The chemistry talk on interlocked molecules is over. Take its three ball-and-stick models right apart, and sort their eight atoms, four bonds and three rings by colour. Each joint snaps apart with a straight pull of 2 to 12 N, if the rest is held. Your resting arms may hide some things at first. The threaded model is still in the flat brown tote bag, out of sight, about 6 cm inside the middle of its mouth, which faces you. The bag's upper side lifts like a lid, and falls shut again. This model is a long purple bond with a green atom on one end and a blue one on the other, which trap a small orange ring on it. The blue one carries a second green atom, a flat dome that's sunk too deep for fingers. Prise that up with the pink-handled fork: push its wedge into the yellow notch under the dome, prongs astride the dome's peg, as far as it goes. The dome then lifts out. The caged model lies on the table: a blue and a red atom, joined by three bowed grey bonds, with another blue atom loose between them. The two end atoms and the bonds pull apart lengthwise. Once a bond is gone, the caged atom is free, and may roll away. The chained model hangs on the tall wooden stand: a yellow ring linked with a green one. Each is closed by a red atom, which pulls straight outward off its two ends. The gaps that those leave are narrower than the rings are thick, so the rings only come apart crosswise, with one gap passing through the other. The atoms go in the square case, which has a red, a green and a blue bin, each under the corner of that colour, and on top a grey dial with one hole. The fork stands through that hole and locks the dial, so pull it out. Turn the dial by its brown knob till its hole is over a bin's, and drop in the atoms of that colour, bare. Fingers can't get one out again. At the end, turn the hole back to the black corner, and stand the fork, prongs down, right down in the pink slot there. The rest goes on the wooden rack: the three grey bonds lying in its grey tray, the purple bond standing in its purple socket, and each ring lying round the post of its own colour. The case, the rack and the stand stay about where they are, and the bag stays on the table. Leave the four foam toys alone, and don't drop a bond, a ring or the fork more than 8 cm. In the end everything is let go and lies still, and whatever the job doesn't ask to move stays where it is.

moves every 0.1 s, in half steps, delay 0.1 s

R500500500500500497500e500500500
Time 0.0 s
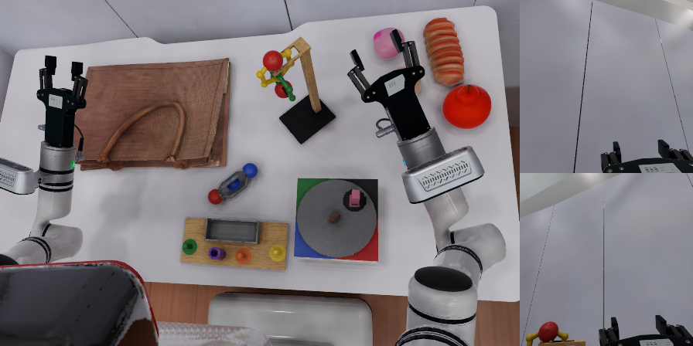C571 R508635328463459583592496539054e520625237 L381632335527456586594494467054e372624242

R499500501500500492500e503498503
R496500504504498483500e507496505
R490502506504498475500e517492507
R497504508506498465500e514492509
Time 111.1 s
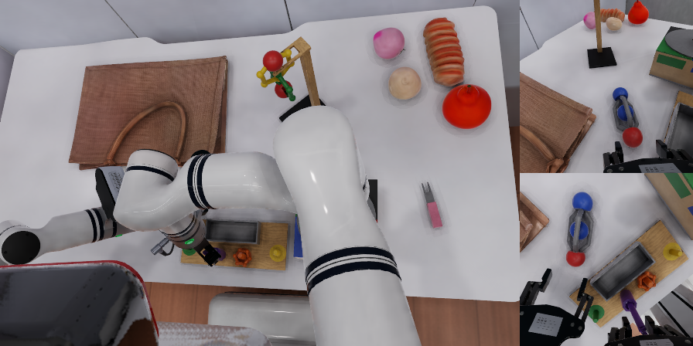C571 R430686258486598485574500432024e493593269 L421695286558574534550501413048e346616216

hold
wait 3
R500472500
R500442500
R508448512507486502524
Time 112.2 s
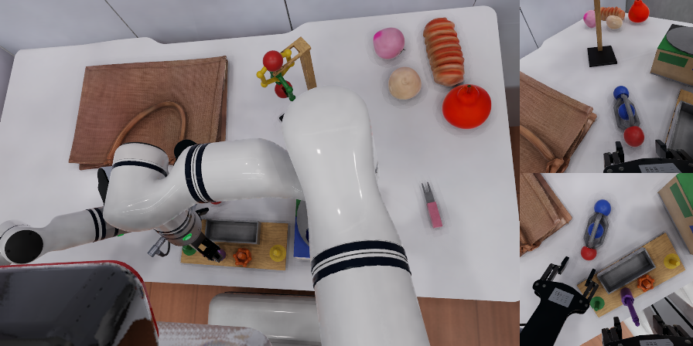C571 R431678260485598488585506448047e496588271 L421698286558575533550501413045e347617217

R517510522512466505500 L530526513
R517510522514466506500 L528530513
R516510521514466506500 L526530514
R517510522514466506500 L518516508500500500460
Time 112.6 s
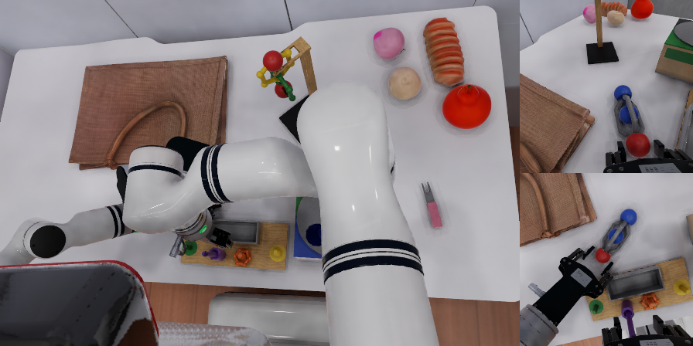C571 R434679263484598493594513469047e499588272 L426703288558574534551500414042e351620220

R517510522512466505500 L508504500500500500460
R517512522514466504500 L501500501500502500468
R517512522515466505500 L501500501500500500468
R516510521514466506500 L500500500499500499468
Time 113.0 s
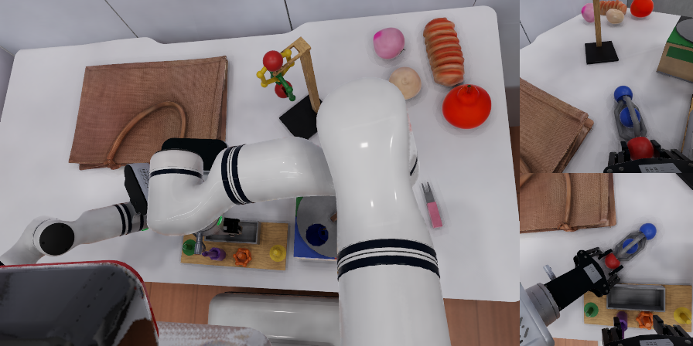C571 R437682268480598498598520500047e504588272 L428705290558574534550500413033e354622221

R516510524512466505500
R517510522512466505500
R517510522514466506500e534508493
R517510522514466506500e536508492 L499500501500510500490
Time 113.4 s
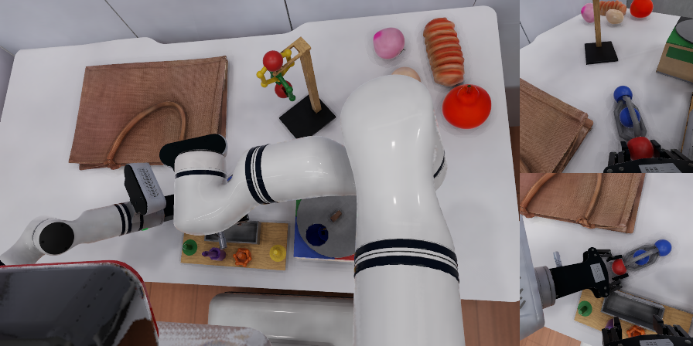C571 R439684271476597502593523528047e509588272 L428705290558574533550500413033e353621222

R519512521512466505500 L497500500500522500490
R519512521512466505500 L496500501500528500490
R517510522512468505500 L494500503497528500490
R517510522512468505500 L494500503497526500490
